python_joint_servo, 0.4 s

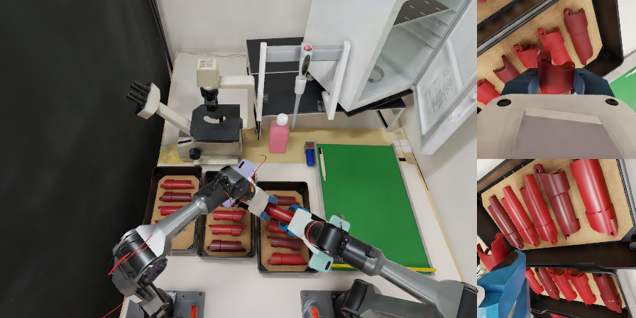R joints 56 59 -46 -24 59 -43, 240 -111 143, 48 14 -87, -81 45 -38, 37. L joints -43 97 -82 -5 57 33, 270 -59 136, 24 -36 -90, 82 -42 39, 36. Camera -117 25 1007, 56 2 -83, 1 -100 -2
right.servo_j([0.969, 1.032, -0.805, -0.425, 1.033, -0.757])
right.gripper.move(0.037)
left.servo_j([-0.756, 1.684, -1.439, -0.094, 1.003, 0.584])
left.gripper.move(0.036)

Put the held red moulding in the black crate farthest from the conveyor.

right.servo_j([0.978, 1.025, -0.796, -0.432, 1.027, -0.742])
right.gripper.move(0.047)
left.servo_j([-0.756, 1.686, -1.439, -0.094, 1.003, 0.584])
left.gripper.move(0.030)
